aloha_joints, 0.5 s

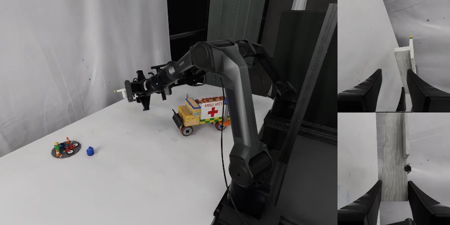R joints 22 136 -90 -28 -30 -54, 581 -18 134, 80 56 -21, 31 -8 95, 38. L joints -18 117 -76 -21 -4 -61, 534 117 150, 82 -24 -52, 44 -33 84, 41. Camera -47 715 497, 50 -73 -47, -83 -56 0
[-0.314, 2.034, -1.319, -0.361, -0.071, -1.073, 0.41, 0.384, 2.381, -1.567, -0.484, -0.526, -0.942, 0.39]

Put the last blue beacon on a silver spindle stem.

[-0.244, 2.072, -1.426, 0.361, 0.304, -1.486, 0.42, 0.384, 2.380, -1.567, -0.484, -0.526, -0.944, 0.00]
